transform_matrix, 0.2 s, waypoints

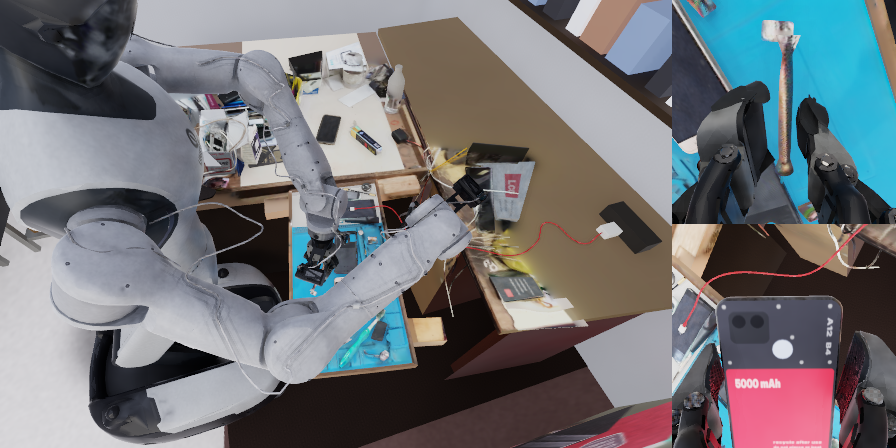R 621 -146 230, 43 46 -77, 41 -87 -29, 80. L 321 -114 57, -17 -33 -93, -80 60 -6, 16. Camera 244 -528 927, 16 54 -83, 96 -28 0
right matrix: 0.804 0.406 0.435 0.621 0.190 -0.868 0.459 -0.146 0.564 -0.286 -0.775 0.230; gripper: 0.080
left matrix: -0.575 -0.800 -0.173 0.321 -0.730 0.597 -0.332 -0.114 0.369 -0.065 -0.927 0.057; gripper: 0.016

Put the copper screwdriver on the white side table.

right matrix: 0.804 0.406 0.435 0.620 0.190 -0.868 0.459 -0.146 0.564 -0.286 -0.775 0.230; gripper: 0.060
left matrix: -0.551 -0.818 -0.163 0.323 -0.748 0.571 -0.339 -0.105 0.370 -0.064 -0.927 0.061; gripper: 0.000
